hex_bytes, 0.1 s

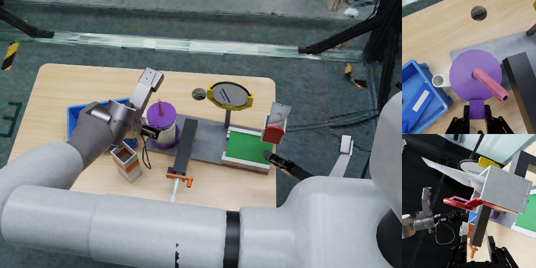R 173 944 468, -80 8 60, 26 94 22, 31. L -135 977 566, 21 88 43, 90 0 -44, 22. Camera 1115, 0 87 49, 100 0 0

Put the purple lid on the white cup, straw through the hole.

8008008008008008008C18028047FC800800800FFF
